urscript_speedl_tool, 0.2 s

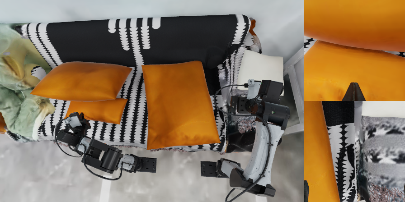R 315 763 266, 2 88 47, 100 3 -8, 98. L -521 921 288, -17 31 94, 98 -2 19, 0. Camera 1067, -11 93 36, 99 12 0

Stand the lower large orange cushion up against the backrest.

speedl(in_tool([0.000, 0.000, 0.000, 0.00, 0.00, 0.00]), a=5) # right
rq_move(0) # right
speedl(in_tool([0.003, 0.002, 0.014, 0.01, 0.00, 0.01]), a=5) # left
rq_move(255) # left
